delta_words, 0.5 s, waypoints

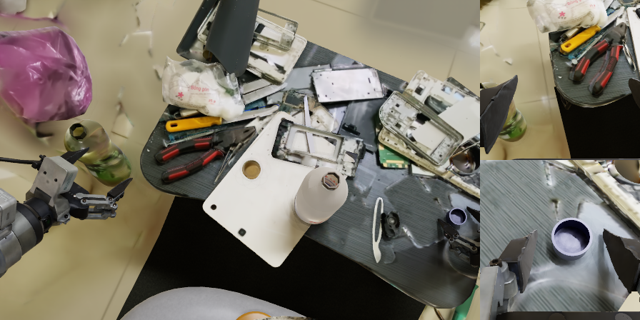R 399 925 188, -26 70 66, 93 0 37, 57. L -219 809 254, 47 58 66, 83 -4 -55, 92. Camera 1235, 0 95 31, 100 0 0

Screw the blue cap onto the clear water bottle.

R right 1 down 5 near 4 tipnear 1 close 45
